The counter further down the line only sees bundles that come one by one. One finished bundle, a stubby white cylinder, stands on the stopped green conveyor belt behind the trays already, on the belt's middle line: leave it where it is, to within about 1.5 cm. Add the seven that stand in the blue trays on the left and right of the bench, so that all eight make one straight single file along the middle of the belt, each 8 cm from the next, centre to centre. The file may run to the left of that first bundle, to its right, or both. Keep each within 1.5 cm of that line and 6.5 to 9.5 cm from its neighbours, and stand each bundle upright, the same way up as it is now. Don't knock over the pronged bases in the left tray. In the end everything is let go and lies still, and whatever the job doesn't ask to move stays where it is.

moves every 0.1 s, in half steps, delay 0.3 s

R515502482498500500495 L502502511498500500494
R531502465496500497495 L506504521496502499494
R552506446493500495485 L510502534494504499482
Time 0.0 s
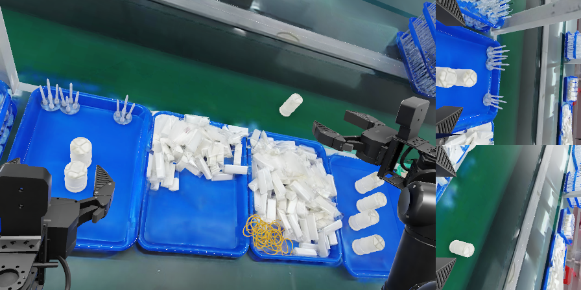C556 R617638361462558572588499547108e638631239 L482638309495555583600501506108e486629182

R562508434491500494487 L509502540494504501485e468520578
R574508426487502494477 L510500544494504499474e467516584
R575508420485500491482 L505506541490504500480
R577506422486500489473 L504502535492504501481
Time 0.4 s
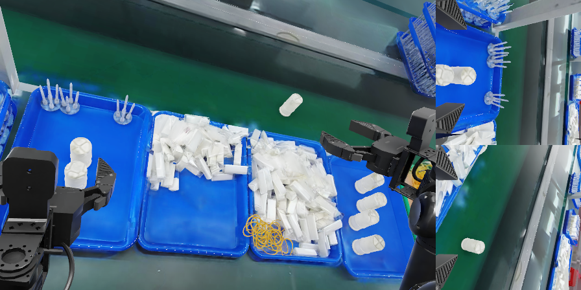C556 R625639351463562569588499548096e643629233 L484639315497558581600500504094e484632191

R577510420485502491480 L505498527496504499488
R575510420485500491477 L506504521496502499492e472496532
R575512420483500491485e538458436 L502510523494502501500
R574516424485500491491 L500516524494502501500
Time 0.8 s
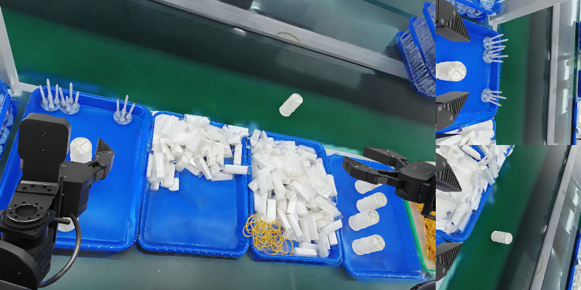C556 R639641335466571562588500548067e651623222 L485640321500563577600500500070e480634205

R572520427488500490500 L504520525494504499500
R560532435489502494500 L505522517494504499500
R548536446490502496500 L502522511
R533542461492502497500 L501512504e461484491
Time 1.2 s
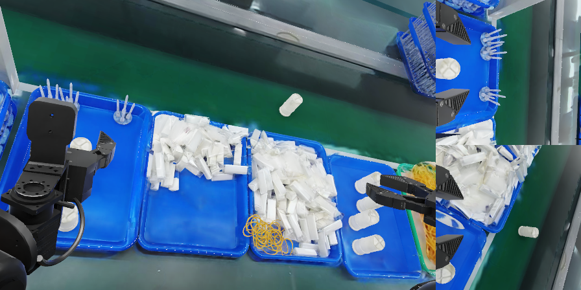C556 R653644320470578554587500549053e656617210 L486643326501567575600500499067e475633210

R521544475494502497500 L502508498e459482493
R508528487 L494506499
R503510494e505492495 L502504498
Re509494497
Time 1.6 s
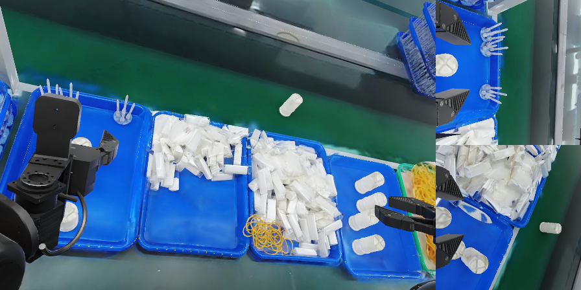C556 R661652312472582551588500548052e655613202 L486645327501567574600500498067e471632211

hold
hold
hold
hold
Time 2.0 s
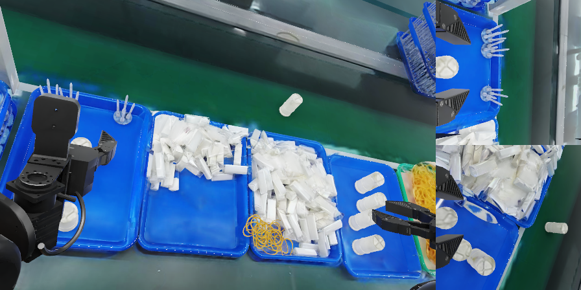C556 R660653311472582550588500548052e654613200 L486646327502567574600500498067e469631209

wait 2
R500520500 L500520500
R500538498 L500540500
R499552494 L503554494
R499554496 L505554495e468480472
R497546495 L503546496e473482481
R497538495e504490490 L499542496
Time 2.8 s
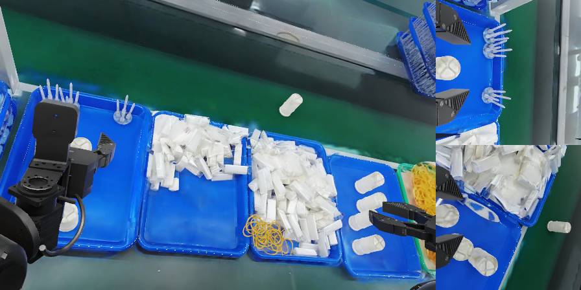C556 R661658312473582551588499548052e653613199 L486651328501567574600500498067e467629206

R498522498500500502460e509488494 L502522498498502500460
R499508494498498502460 L503508496498500500460
R496500499498500500460 L500500500498500500460
R496500499500500500463 L500498500500500500460
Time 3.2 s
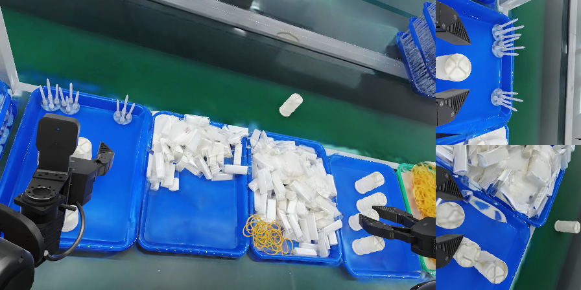C556 R661666311472582551588500548042e652613198 L486659327502568574600500498059e463627202

R498500502500498500463 L498498502500500500463
R498502500500500500463 L498498502500500500463
L500498502500500500463
hold
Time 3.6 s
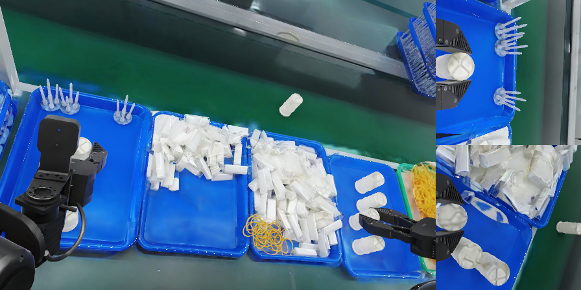C556 R661666311472582550588500548038e653612198 L487659327502568573600500498038e464627202

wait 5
R500476500 L498476500
R500450500 L498454500
R493420517 L497422508
R485408530502496498490 L496408510
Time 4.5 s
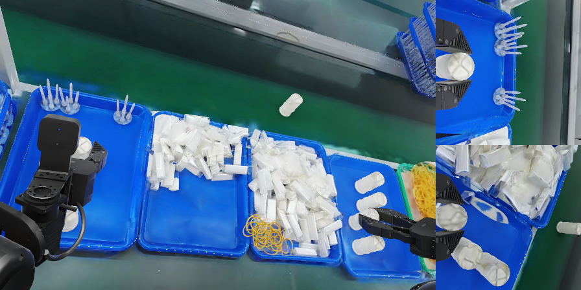C556 R661665311472582550588501548038e654612199 L487658326502569572600499498038e465628204

R465418561504492499490 L493410529506496501490e506504580
R453438581502492498490 L490422543506494501490e493492584
R439462595502490500490 L491446561
R434478598502490498490 L496452582500496500490
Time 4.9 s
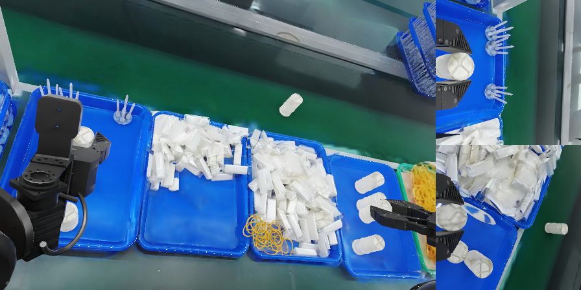C556 R658650316472582549588501548038e660612207 L487642328502568573600499498038e468630216

R432492596502490500490 L497468597500494500490
R432496598502490500490 L500482606e467456573
R436500596502492500490 L502494604500496500490e459450562
R434498598502490500490 L492504602499494504490
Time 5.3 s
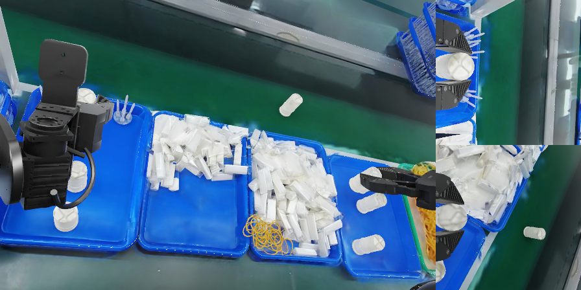C556 R645645335470582548585500553038e667613230 L485633344498568573600500503038e467626234

R434498596500490500490 L504506602500496500490
R436498596500490500490 L502504602500494500490
R436498596502490500490 L502514602500494500490e507456566
R436500596502490500490 L501522600500494500490e509454563
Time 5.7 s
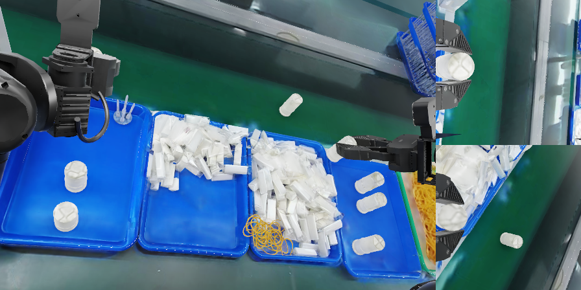C556 R633647354467582546581500558038e665614251 L485633365495568573600500507038e464617249

R436504596502492500490 L494540592498494502490
R438508597502492500490 L499550589498496500490
R437520592500492502490 L499568575498494500490
R441528591500492500490 L497580564498494502490
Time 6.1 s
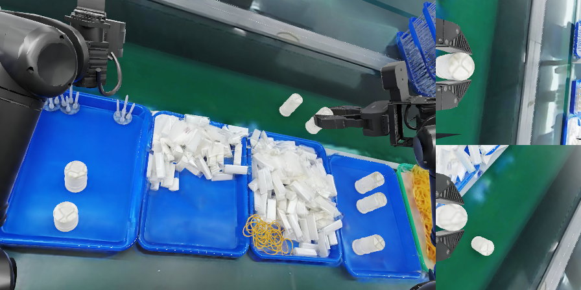C556 R620648373464582544578500563038e658611270 L484637386492568573599500511038e468610261

R445544582500494500490 L500594545498496502490
R450556575500494500490 L496596532498496500490
R465570551 L497594516498496500490
R478574533500496500490 L497584508
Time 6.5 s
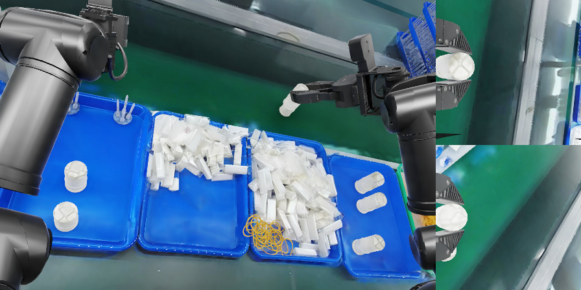C556 R608655391462582543574500567038e648609283 L484652401489567573599500515038e475605270

R491570515 L498570502
R497562504 L496560497
R502546500 L498542500
R502538498 L500534498
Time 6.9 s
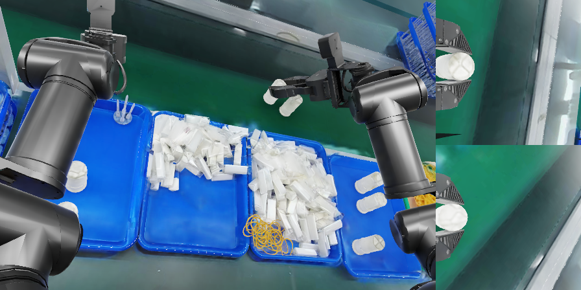C556 R602670399460582541572500570038e639609288 L484669403488568572599499516038e482605273

R502518500 L498514500
R500504500 L498504500
hold
hold
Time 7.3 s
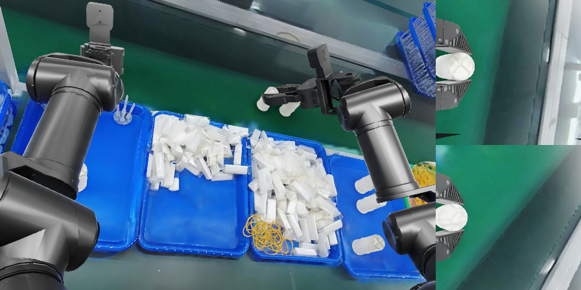C556 R603677399461582541572500569038e637610288 L484676403488568572599500517038e486604274

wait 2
R500500500500500500515 L500500502500498500529
R500500500500500500515 L500500500500498500529
R500500500500500500512 L500500500500500500526
R502500500500500500505 L498502500500500500512
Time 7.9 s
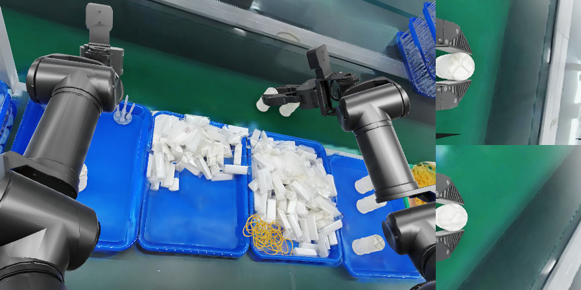C556 R602677399461582541572500569039e637610288 L484676403488568572599500517040e486604274

L496504497
hold
hold
L496502497
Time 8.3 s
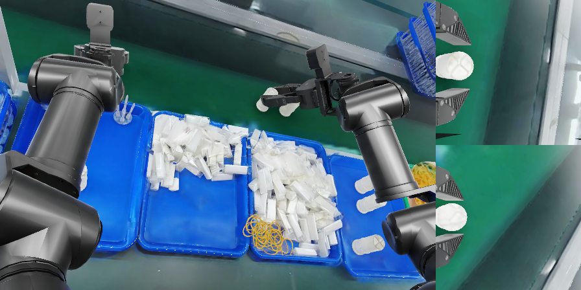C556 R602677399461582541572500569051e637610288 L484676403488568572599500517066e486604274

R502474500 L496480497
R502450500 L498456498
R506416501502502500500 L500424500500502500500
R511398496 L503408496500506500500
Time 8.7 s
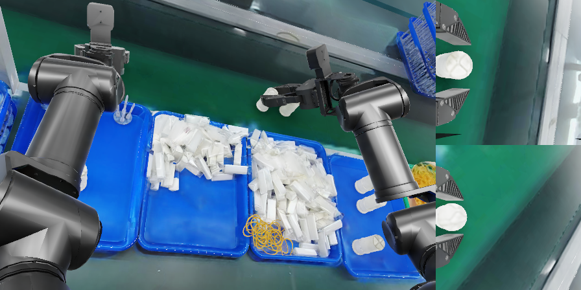C556 R602674398460582540572500570051e638609288 L484673403487569572598500517066e484604274

R530400477504504501500 L501398484502510500500
R548410458504506501500 L501398470500512500500
R564442434502506502500 L501414445500514500500
R570460425504506503500 L503426427500516500500
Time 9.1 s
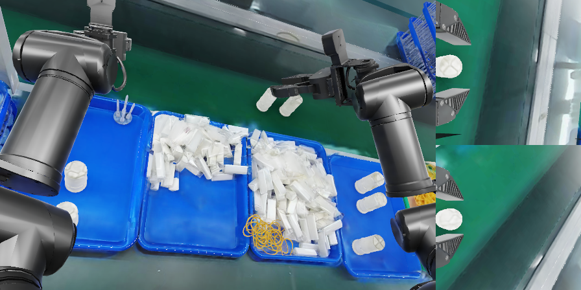C556 R606655395461582542574500568051e645608285 L484655400491570571599500512066e475605269

R578486416502508500500 L500454409498518502500
R576496412502508500500 L503466405498520502500
R577502410500510500505 L502484399498520502500
R578504412500510500505 L502492397498518502500
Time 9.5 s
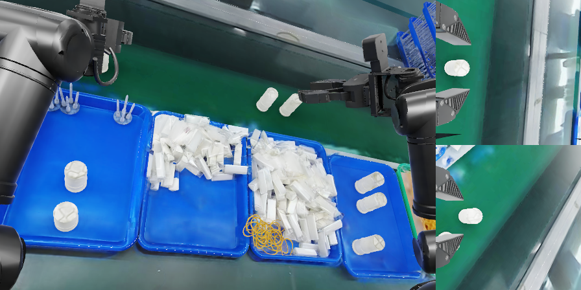C556 R618647382462580546577500564051e655610275 L485643386499570571600500502066e464607261

R578504414502508502505 L503502393498518502500
R580506413502508502500 L502502395498520502500
R577508410500510502500 L503504393496520501500
R577506410500510502500 L502502395496520501500
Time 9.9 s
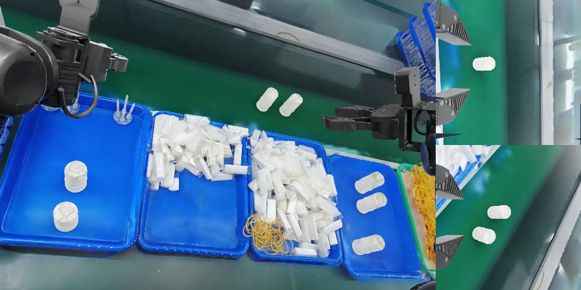C556 R636647363464579550581499559056e663614254 L486641362509572569599501486066e452609245

R578504412502508500500 L503502393496518501500e441464410
R580506413500510500500 L500502394498516502500e443454407
R576510414500510500500 L502508397498516502500
R575508418500508500500 L506512399496516501500
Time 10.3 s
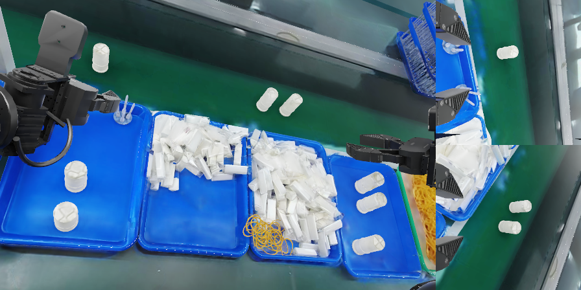C556 R649647348466577553584500555057e665615236 L487641343518574565596500474066e442606230

R566512424500506502500 L503514411496512501500
R560514435500506502500 L504516421498510502500
R544526449 L503524440498508500500
R531530463 L502530454496506499500e504498456
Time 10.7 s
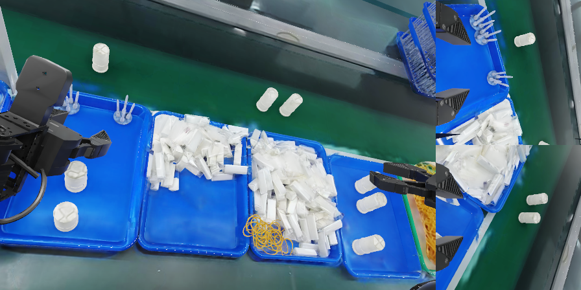C556 R665648330468577556587500550057e663614217 L487642322525575562593500463066e434596211

R514520478 L501520474e506506477
R506508491 L502506490
hold
hold
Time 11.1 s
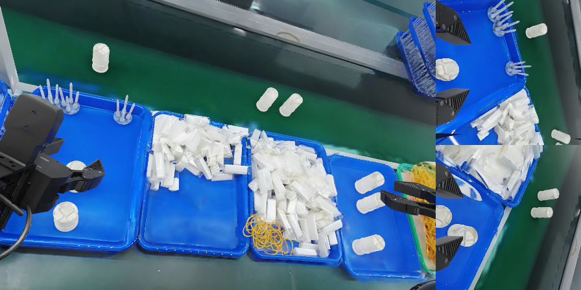C556 R671652324469577556587500549057e661614210 L488646314527575560591500460066e433592203

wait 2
R498518498 L502518500
R498538498 L502538498
R499550496 L505550495
R498550498 L503552494
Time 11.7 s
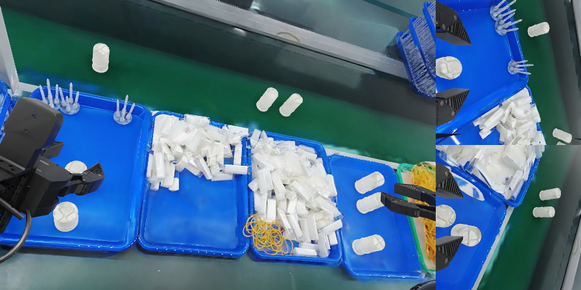C556 R671653324468577556587500549057e660614209 L487647315526575561591501459066e433593202

R500544498 L503544496
R498536500 L503536494
R498518500500502500460 L502518498500500500460
R498506502500502500460 L500508498500500500460
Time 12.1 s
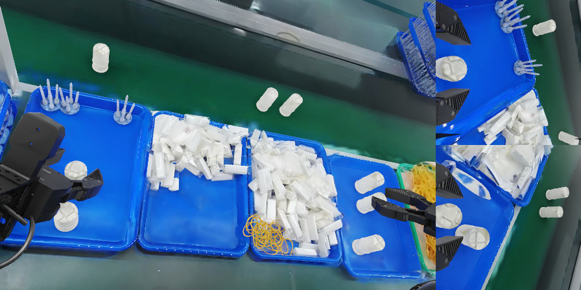C556 R671663324468577556587500549057e658615208 L488656314527575560591500459066e434595201

R500500502502500498460 L500502498500500500460
R500500502502500498463 L500502498500500500461
R500502500500500500463 L500502500500500500464
R500500500500500500463 L500502500498500500464
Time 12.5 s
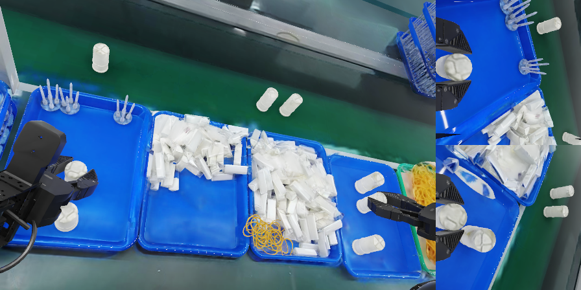C556 R670665324469577556587500549038e656616208 L488658314527575560591500459037e435596201

L500502500498500500464
hold
hold
hold
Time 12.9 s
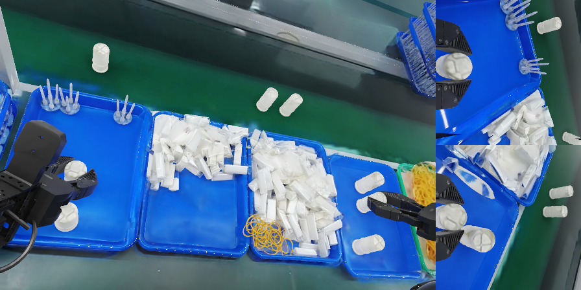C556 R670665324469576556587500548038e656616208 L488658314527575560591500459037e435596201

hold
R500474500 L500478498
R500448500 L500452498
R499412508 L498420510504498501490
R494394511500496498490 L498402514
R469398535503492496490 L500408533504496503490
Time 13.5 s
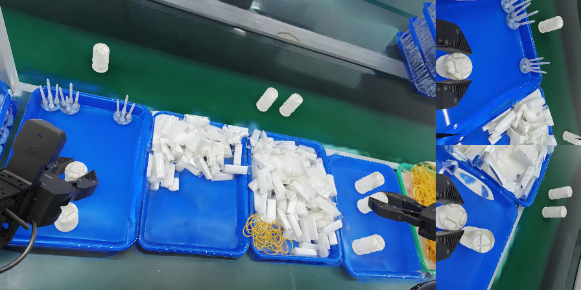C556 R670660323468577556588501548038e658615209 L488655313527576559591499459037e434595202

R448412554502492498490 L501420551504494503490e494500566
R421442569502490500490 L505444564504494503490e504514580
R411468578502490498490 L511456573504494501490
R403488580502488500490 L517472586502494500490
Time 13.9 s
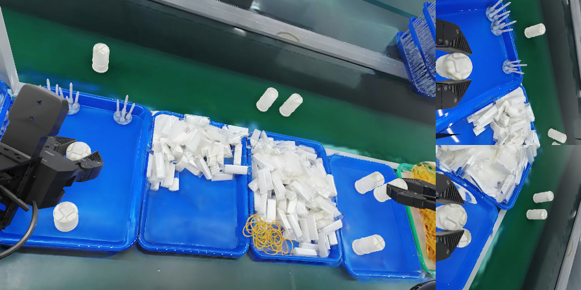C556 R663641330467577554586501551038e665613219 L489637319524576560593499463037e433594213

R405494581502486500490 L519478601502492500490
R407500579500488500490 L522488607502490498490
R407500579500488500490 L521494609502490498490
R405498579502486500490 L522498607500488500490e543496593
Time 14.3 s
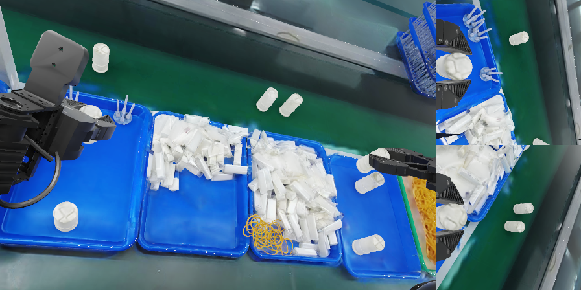C556 R647639344463577553582500557038e668613235 L492633335521576562595500468037e438598229

R409500579502488500490 L520498607500488500490e541486588
R409500579500488500490 L518500607500488500490
R407498579500488500490 L520500605500488500490
R409498579502488500490 L520506605502488500490
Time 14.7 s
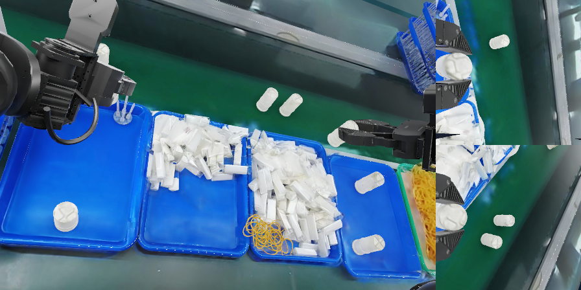C556 R628640360459577550578500563038e665613254 L496633357516576564597500476037e448601249

R407502579502488500490 L520514605500488500490
R409510577500490500490 L519530599498488500490
R409516577500490500490 L518540595500488500490
R412528576502490500490 L512562581500490500490
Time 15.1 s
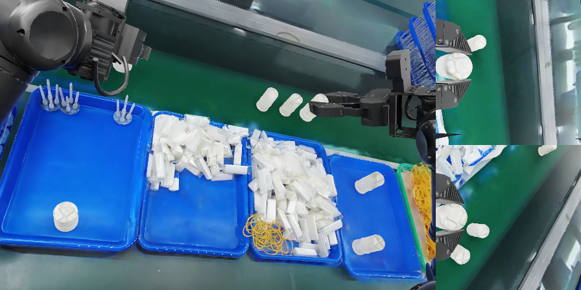C556 R610641375455577546572501569038e656611272 L500635379510576565599500484037e460598265

R416540573502490500490 L512576571500490500490
R426562560500492500490 L505590550498490500490
R436576554498492498490 L506596536498490500490
R456588533498494500490 L496594522498492502490
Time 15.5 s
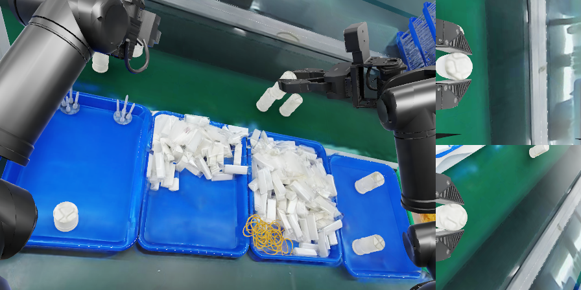C556 R592647391452576543567500574038e645610284 L504647397505575566600500492037e473595275

R474588522500494500490 L498586510498494500490
R492582509 L493570505
R498572502 L496562499
R500550500 L496548497
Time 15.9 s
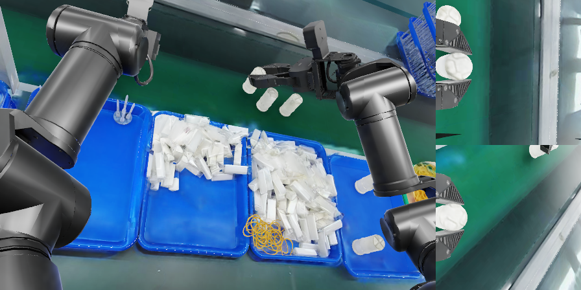C556 R583664399449576541563500578038e635609289 L505665403503575566600499497037e485595279

R501542496 L496534497
R500522500 L496514501
R498508500
hold
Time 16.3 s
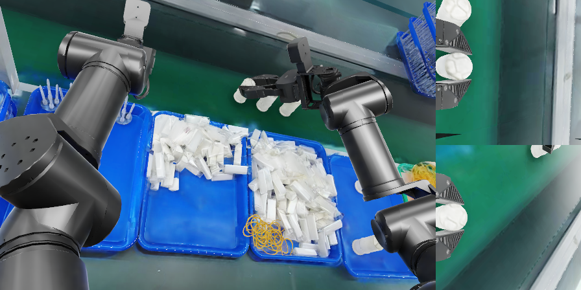C556 R582675399449576540562500578038e631611289 L505675402502576565600499497037e492595281

hold
hold
R500500500500500500525 L500500502502500502526
R500500500500500500525 L500500500502500502526
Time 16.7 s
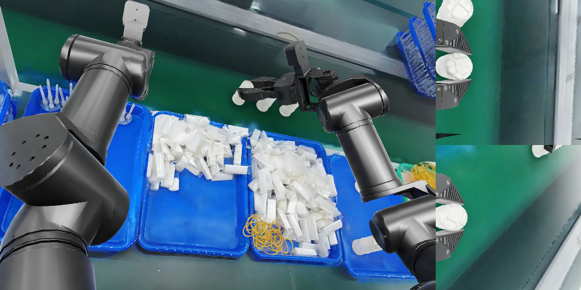C556 R582676399450576540562500578038e631611289 L505676403502576565600499498037e493594281

R500500500500500500522 L502500498500500500523
R500500500500500500509 L500502498498500498510
hold
hold
hold
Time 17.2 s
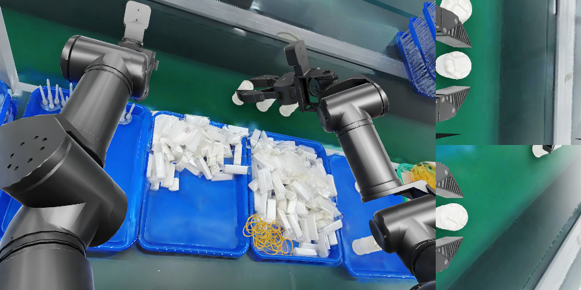C556 R582676399450576540562500578061e631611289 L504676402502576565600500497061e493595281

hold
R500476500 L502474500
R500452500 L500448500
R508420501 L498416500504498501500
R516402499 L501400494
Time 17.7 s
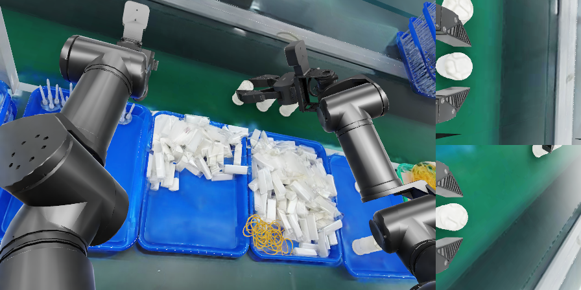C556 R581674399449577540562501578061e632610289 L504673402502576565600500498061e489595280

R537400488502502498500 L502394476504498499500
R555410473 L495396460504494501500
R577436457502504500500 L489418433504494501500
R587458446 L490434417504494499500
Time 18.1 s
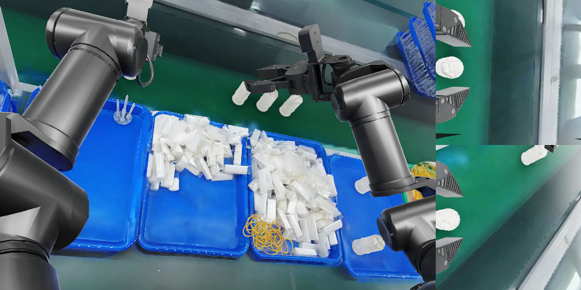C556 R584658397450577540563501578061e637609288 L504655400500575566600500500061e480597276

R594482439500504498500 L483462402504492499500
R596490440500506498500 L484476396506492499500
R595500435 L483494389504492501500
R597502436498504500500 L483500387504492501500
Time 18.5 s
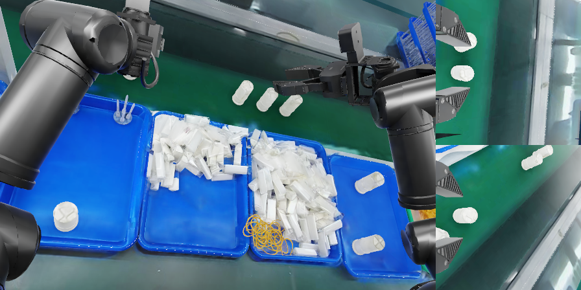C556 R602647385451576542565500576061e651610279 L500641381495573568600500508061e468607263

R597504436498506500500 L483502387504490501500
R596502438 L481504387504490501500
R597504436500504498505 L483504387504492501505
R599502436500506498500 L479502387504490501505e488532396
